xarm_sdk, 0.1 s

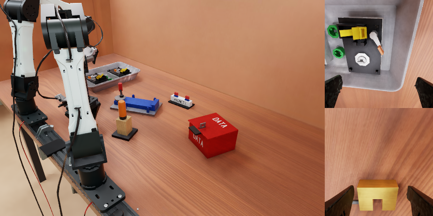R 137 50 26, 2 3 -100, 94 35 3, 69. L 333 389 119, 10 5 -99, -100 0 -10, 90. Camera -183 -695 521, 60 62 -50, 72 -70 0
right.set_servo_cartesian([137.0, 50.1, 25.7, 178.2, -1.1, 110.7])
right.set_gripper_position(645)
left.set_servo_cartesian([332.9, 389.4, 119.1, -174.4, 2.8, -89.7])
left.set_gripper_position(841)

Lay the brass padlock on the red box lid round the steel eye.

right.set_servo_cartesian([136.6, 44.6, 14.9, 180.0, -0.1, 110.2])
right.set_gripper_position(632)
left.set_servo_cartesian([332.9, 389.4, 119.0, -174.4, 2.7, -89.7])
left.set_gripper_position(849)
